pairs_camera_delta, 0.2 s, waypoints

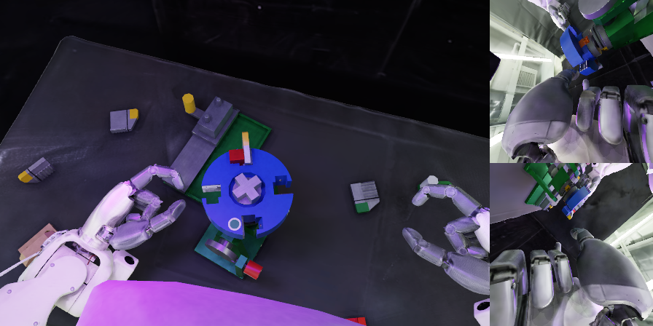R 234 76 569, -83 -20 53, -42 84 -34, 36, tips -47 -71 200, -43 -113 200, -21 -75 99, -2 -79 92, 15 -87 82. L -100 49 639, 99 -12 0, -11 -90 43, 19, tips -43 83 195, -42 109 196, -20 75 102, 0 77 96, 19 83 84. Camera 796, 0 -40 -92

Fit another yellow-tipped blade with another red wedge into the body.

R: position x=+7 y=+11 z=+4 rotation rx=+0.0 ry=+1.8 rz=-2.4 grip=+2 thumb thumb_x=+0 thumb_y=+0 thumb_z=+0 index index_x=+0 index_y=+0 index_z=+0 little little_x=+0 little_y=+0 little_z=+0 | L: position x=+0 y=+0 z=+0 grip=+2 thumb thumb_x=+0 thumb_y=+1 thumb_z=+0 index index_x=+0 index_y=-1 index_z=+0 middle middle_x=+0 middle_y=+0 middle_z=+0 ring ring_x=+0 ring_y=+0 ring_z=+0
